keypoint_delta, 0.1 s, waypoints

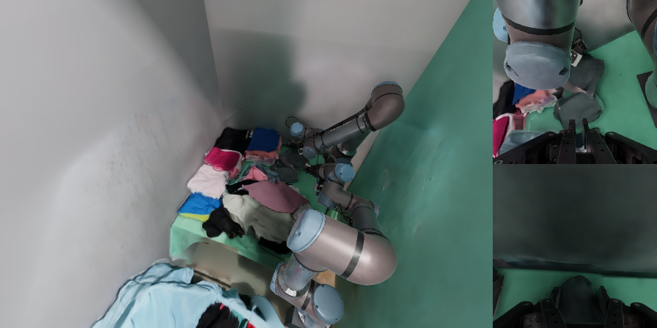R 367 1061 1064, 23 91 34, 95 -13 -30, 55. L 328 881 718, -24 73 64, 78 53 -32, 12. Camera 1101, 0 75 66, 100 0 0

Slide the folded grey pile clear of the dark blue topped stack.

R517501495562492484479502491 L518549533503502498496498501
